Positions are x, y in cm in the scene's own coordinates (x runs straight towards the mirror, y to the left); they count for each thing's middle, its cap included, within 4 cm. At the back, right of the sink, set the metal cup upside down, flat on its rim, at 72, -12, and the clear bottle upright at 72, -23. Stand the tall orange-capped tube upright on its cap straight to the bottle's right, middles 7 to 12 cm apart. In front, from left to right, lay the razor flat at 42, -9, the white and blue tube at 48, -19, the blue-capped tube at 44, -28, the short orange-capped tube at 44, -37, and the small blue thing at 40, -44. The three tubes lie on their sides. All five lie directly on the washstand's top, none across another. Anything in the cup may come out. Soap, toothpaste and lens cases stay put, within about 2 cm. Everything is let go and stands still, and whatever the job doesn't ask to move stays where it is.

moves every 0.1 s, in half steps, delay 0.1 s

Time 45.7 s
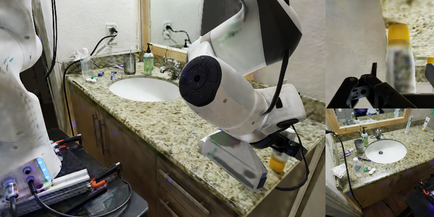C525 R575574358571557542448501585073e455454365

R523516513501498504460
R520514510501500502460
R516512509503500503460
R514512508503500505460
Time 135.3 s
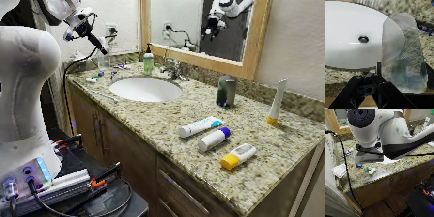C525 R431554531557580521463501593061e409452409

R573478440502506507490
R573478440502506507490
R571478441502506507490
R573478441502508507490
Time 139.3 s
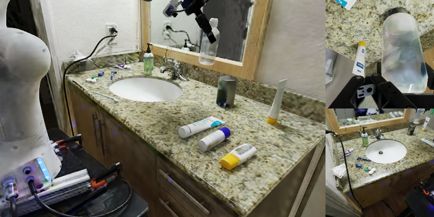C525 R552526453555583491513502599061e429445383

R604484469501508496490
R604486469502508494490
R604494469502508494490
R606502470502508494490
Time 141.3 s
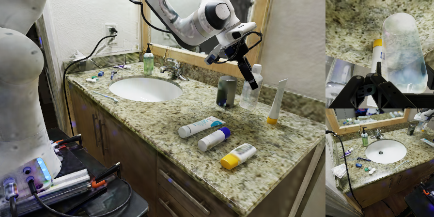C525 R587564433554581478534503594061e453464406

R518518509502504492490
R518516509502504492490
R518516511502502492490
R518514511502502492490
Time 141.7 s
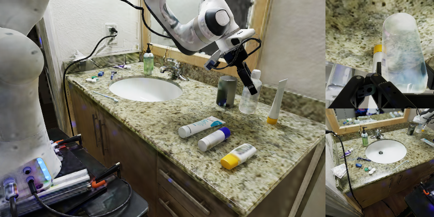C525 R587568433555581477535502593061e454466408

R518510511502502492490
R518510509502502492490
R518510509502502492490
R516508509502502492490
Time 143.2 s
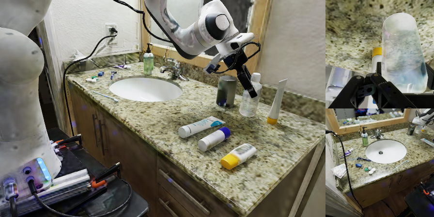C525 R588570433556580477536501593061e455468409

R509506507
R505506505
R501506502
R501506502
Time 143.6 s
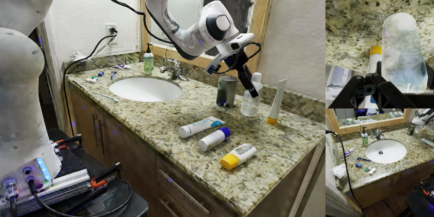C525 R589570434557579477537501593061e455468410

R499506502
R499506502
R499506502
R499506502
R499506502
R499506502
R499506502
R499506502
R498510499
R498514499
R498516499500500500518
R498516499500500500518
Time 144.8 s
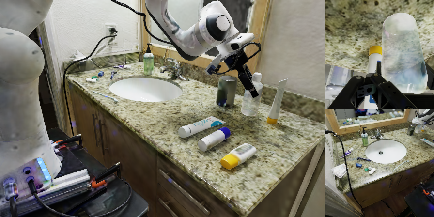C525 R590570434557579478536500593061e456469410

R496510499500500500518
R494498498499500502512
R477456506
R459420513
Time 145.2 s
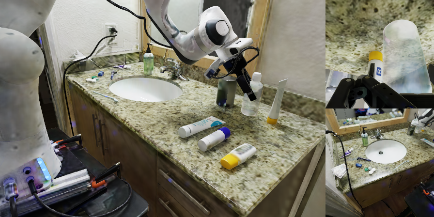C525 R589574435557579477537500593079e455469411

R434384521495488509500
R409360522489478518500
R417386508489480518500
R407414511488478521500
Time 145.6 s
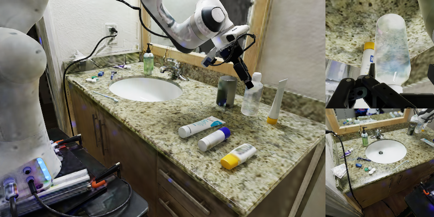C525 R584559441558579478531504595079e450464409

R401448518488476521500
R396466529487474523500
R392478538485472523500
R391482540485472523500
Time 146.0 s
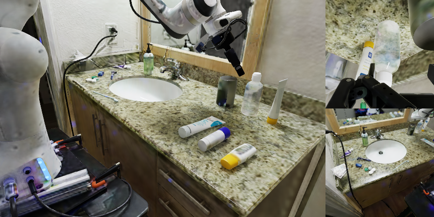C525 R574555447554582480520511597079e445458405

R392484538485472523500
R392488536487472523500
R395488535487470523500
R395488535488470521500
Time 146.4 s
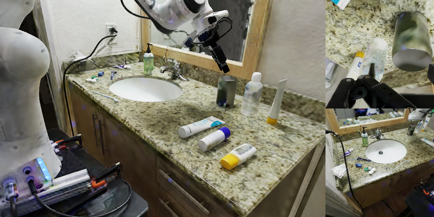C525 R562556456550585481507518598079e441456405

R395490535488470521500
R392490536488470521500
R395492535488470521500
R395492535490470522500
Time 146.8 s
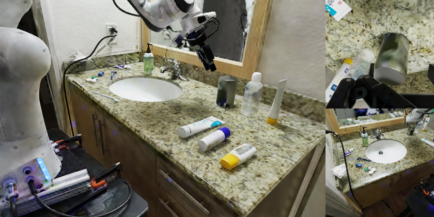C525 R551558464547587482495523597079e438455405

R395492535490470522500
R397492535490470522500
R395492535492470523494
R394492537492470523494
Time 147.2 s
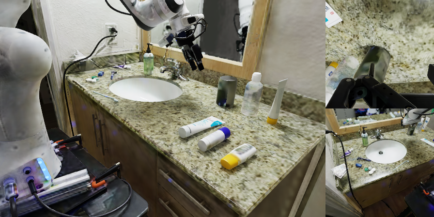C525 R538561473543589484478527594078e435455406

R397492535492470523495
R397490535490470522494
R397490535490470522494
R399490534492470523494
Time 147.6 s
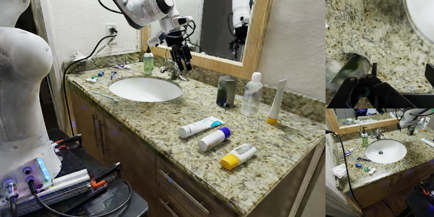C525 R526563482538591486464529589067e433455407

R402488537492470521494
R404488538492468521494
R406488538492468521500
R406488540492468521495
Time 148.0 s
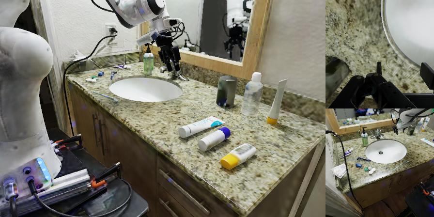C525 R513566490533594488450528582061e431455408

R409488543493468519495
R410488545491468518500
R412490548491468518494
R413492550491468518494
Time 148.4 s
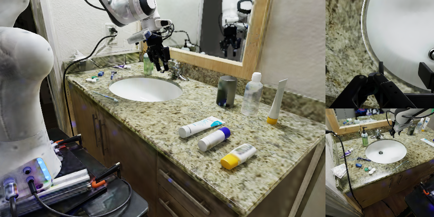C525 R500567497529595490437527573054e430455410

R415494551493468519495
R417496551493468517494
R417496551493468517494
R418494550493468517494
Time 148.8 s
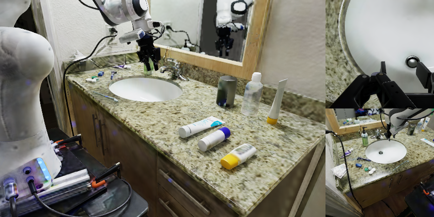C525 R488570506524597492426524563043e428457413

R417494551493466517500
R417492551493466517500
R417492551493466517500
R416492553495466517500
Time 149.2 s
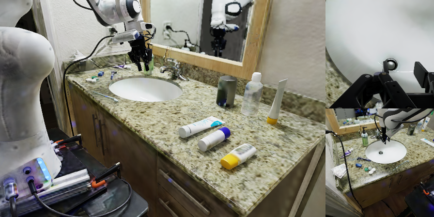C525 R477572514520598494417521551043e427459417

R416492553495466517500
R416492553495466517500
R416492553495466517500
R416492553496466515500
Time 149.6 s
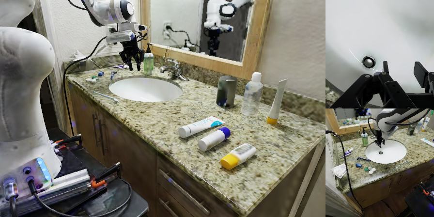C525 R465575522515599496409516538043e426462421

R418492554496466515500
R418492554498466516500
R418494556498466516500
R418494556498466516500
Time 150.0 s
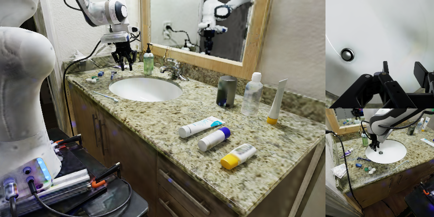C525 R453577531511599498404511524043e425466426

R418494554498466516500
R423494551498466514500
R431492545499470512500
R442490538497474512500
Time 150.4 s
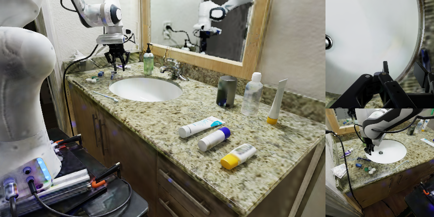C525 R442580539507600499401507511043e424471430

R459484526497480510500
R467484520497482510500
R472484517497484510500
R473484513497484510500
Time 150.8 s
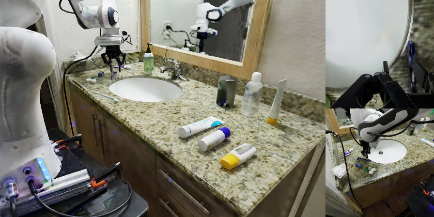C525 R437583543505600500400505504043e424475433

R474484511498484508500
R474482509498486508500
R474480509498486508500
R474480509498486508500
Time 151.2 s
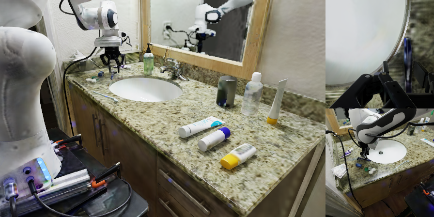C525 R435584545503600500400503500043e423477435

R475480508498486508500
R480478505498490508500
R483476501498492506500
R488472499498492506500
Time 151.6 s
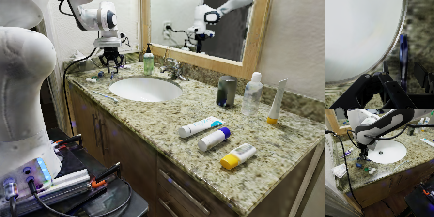C525 R433586546502600500400503498043e423478435

R488470497498492506500
R488470497498492506500
R488470497498492506500
R488470497498492506500
R488470497498492506500
R491472495496494505500
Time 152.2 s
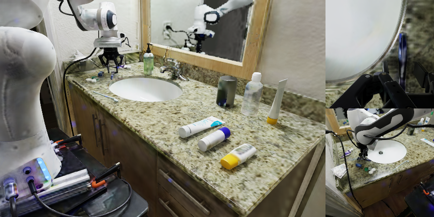C525 R433585546502600500400502497043e423478436

R496478493
R500486494
R500492492
R500494492
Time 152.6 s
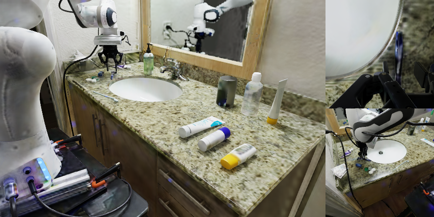C525 R432583547500600499400500494043e423478436

R500494492
R502494492
R502494494
R502494494
R502494494
R502494494
R502494494
R502494494
R502494494
R502496494
R502496494
R499498496
R499500496
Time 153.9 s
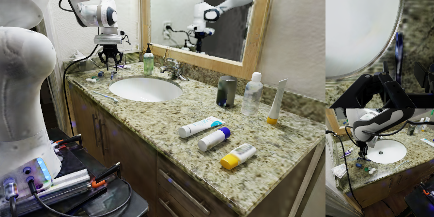C525 R432582546500600499400500494043e423478435

R499502496
R499502496
R499502496
R499502496
R499502496
R499502496
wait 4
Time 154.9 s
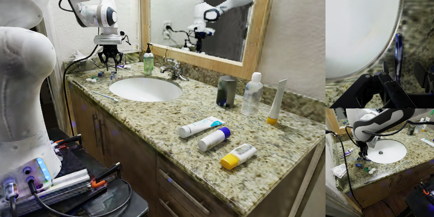C525 R432582546500600498400500494043e423478435

hold
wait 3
R499518502502496499500
R499534502502490499500
R499546504502492499500
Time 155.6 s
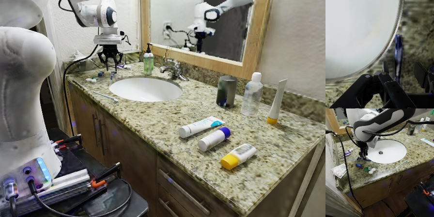C525 R432583545500600499400499493043e423477435

R498554506502494499500
R502548509
R503542511
R504532514
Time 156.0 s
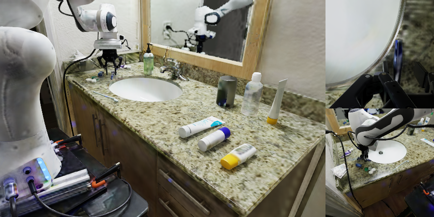C525 R431589544499600498400499491043e424478436

R506522514
R506518514503498497460
R506516514503498497460
R506516514503498497460
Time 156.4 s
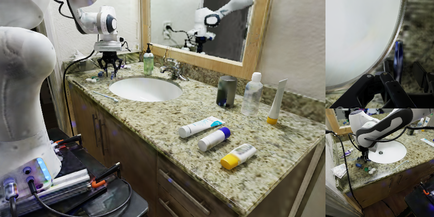C525 R431590544499600499400499491031e424479436

R506514514503498497470
R507514512501498496479
R507514512501498496485
R507492512501498496485
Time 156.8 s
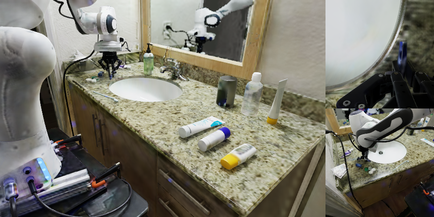C525 R431590544499600499400499491015e424479436

R507470512501498496485
R507452512
R507438512
R506450508
R505468505
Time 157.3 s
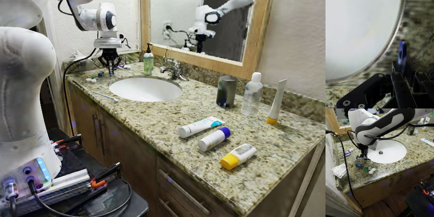C525 R431584545500600500400500491015e423477435

R503486505
R503498505
R503500505
R505500505
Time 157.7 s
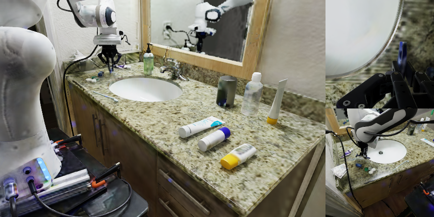C525 R431582545500600500400500491015e423476434

R505500505
R504500507
R504502507
R504504509
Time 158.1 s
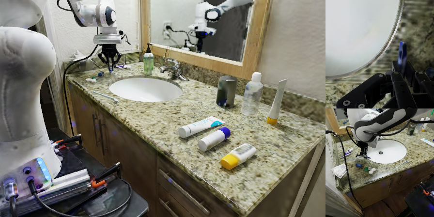C525 R431581545500600499400500490015e423476434

R502506507
R502506507
R501506504
R501506504
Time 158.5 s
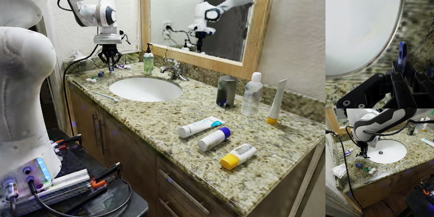C525 R432581545500600499400500490015e424475433

R501506504
R514476479500508500490
R529446454500514500490
R540436430500520500490
R544432409500524500490
R539442397500524500490
R536458387500526500490
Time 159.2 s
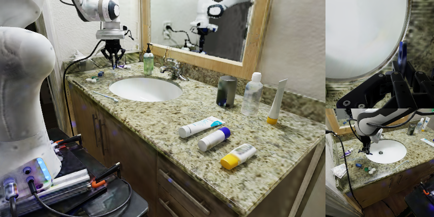C525 R439573539500600499400500497015e425469428

R536470386500526500490
R538480386502526501490
R540488389504526501490
R542494389506526502490
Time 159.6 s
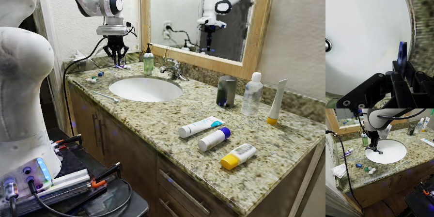C525 R445569525501600497400501507015e425461419

R540496393506526502490
R539500392506526500490
R538502394506526500490
R537504396508526500490
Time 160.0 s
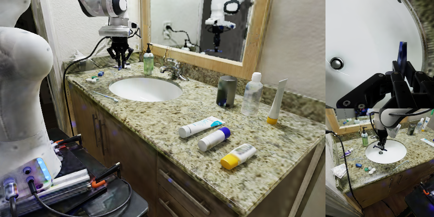C525 R453570512500600496401501516015e425455410

R537506396508526500490
R539506397508526500490
R539506397508526500490
R537506398508528500490
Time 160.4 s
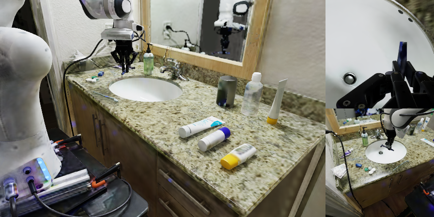C525 R460571499500600496403501525015e425450403

R537506398508528500490
R536506402506526500490
R538508403507526498490
R537508405509526498490
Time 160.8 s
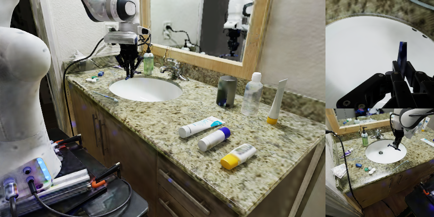C525 R467573485500600496406501534015e424447396

R537508405509526498490
R538508403509526498490
R538506403509526498490
R537506406509526498490
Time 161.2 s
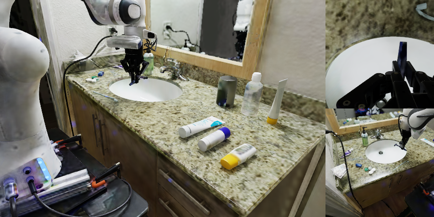C525 R474575472500600496410501543015e424445390

R537506406509526498490
R539506407509526498490
R539506407509524498490
R539506407507524498490
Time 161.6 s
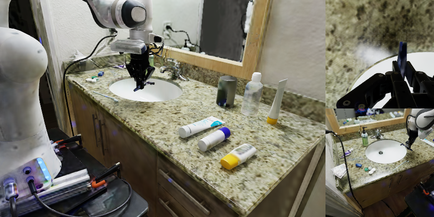C525 R481577459499600496415501552015e424444385

R539508407507522498490
R540508409507520498490
R542508408507520496490
R542510408507520496490
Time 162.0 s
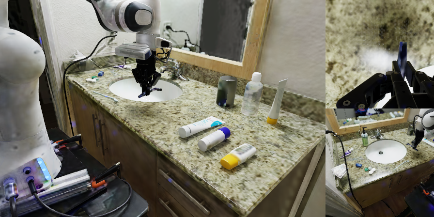C525 R487579447498600497421500561015e424443381

R542510408507520496490
R541512408505520495490
R541512408505520495490
R540512409506518493490
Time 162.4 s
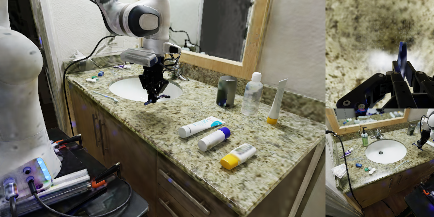C525 R494581434497600497427500568015e425443378

R539516413506518493490
R537516421506516493490
R530516430505516495490
R524514442505514495490
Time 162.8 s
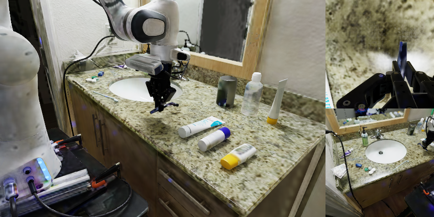C525 R500584422498600498433500574015e426443376

R518512457505510495490
R515518469505508495490
R511524476504506495490
R510526480503506497490
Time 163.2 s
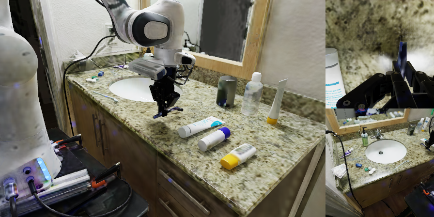C525 R503585417498600498436500576015e427443376

R509526484503506497490
R509524484505506497490
R508518488505504495490
R507518490505504495490
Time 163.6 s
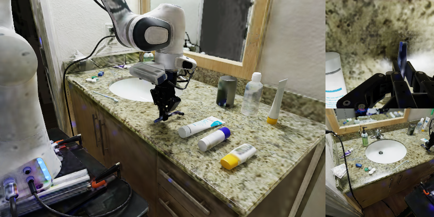C525 R504588415498600497436501577015e429444377

R504520493505504495490
R502516494505504497490
R502514494505504497490
R501508496507504498490
